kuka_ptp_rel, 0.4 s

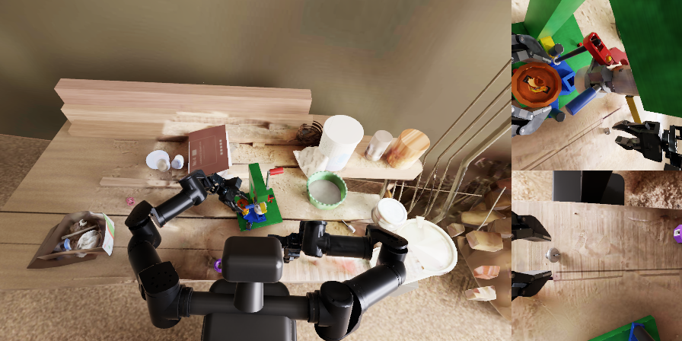R joints 122 -122 -93 -140 -36 70 24, 263 -141 52, -2 26 -97, 100 1 -1, 41. L joints -59 37 -73 -81 25 13 -66, 475 55 114, -18 -68 -71, -97 25 1, 58. Camera -110 -7 1276, 56 0 -83, 4 -100 2

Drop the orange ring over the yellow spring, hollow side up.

R: GRIP(41.5)
L: PTP_REL {A1 -0.15, A2 -1.15, A3 0.10, A4 1.13, A5 -0.29, A6 0.00, A7 -0.23}
L: GRIP(43.7)
